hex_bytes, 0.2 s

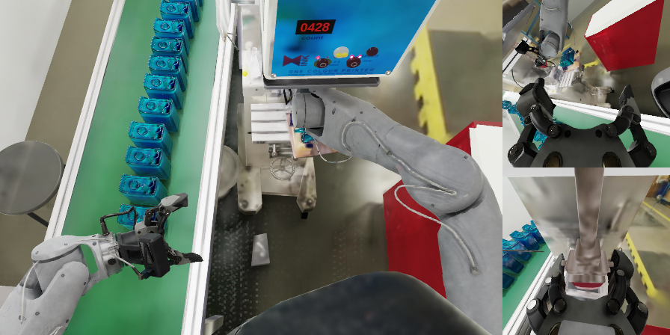R 134 681 638, -5 11 99, 100 0 5, 81. L -109 672 137, 91 21 35, 18 57 -81, 120. Camera 920, 0 93 37, 100 0 0

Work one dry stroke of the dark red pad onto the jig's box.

7E47F5770800800800809800800800800800800003
